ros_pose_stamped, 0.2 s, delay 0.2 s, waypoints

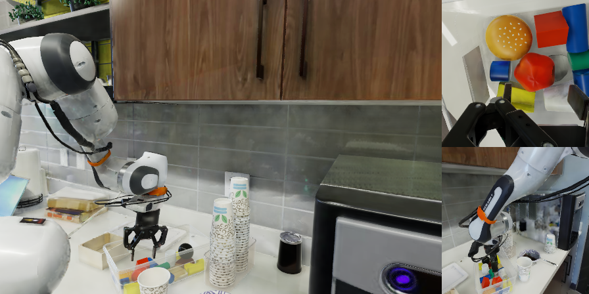R 497 236 91, -14 6 -99, 86 -49 -15, 67. Camera -68 -408 561, 84 52 -12, 53 -85 2
pose: {position: {x: 0.4971, y: 0.2361, z: 0.0913}, orientation: {x: -0.862, y: -0.502, z: 0.044, w: 0.059}}
gripper: {position: 0.0665}

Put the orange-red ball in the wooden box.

pose: {position: {x: 0.5004, y: 0.2358, z: 0.0826}, orientation: {x: -0.863, y: -0.500, z: 0.042, w: 0.058}}
